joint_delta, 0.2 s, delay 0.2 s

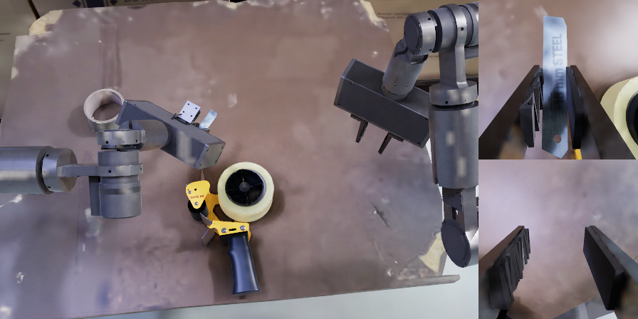R joints 144 -87 -93 -76 -4 132 44, 496 -243 155, 0 0 -100, -50 -87 0, 38. L joints 33 76 -10 -93 -27 83 -62, 523 75 131, 51 -30 -81, -50 -87 0, 15. Camera 2 -13 1038, 45 1 -89, 2 -100 0

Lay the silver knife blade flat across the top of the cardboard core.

R500500500500500500499501 L528363443456475440586493
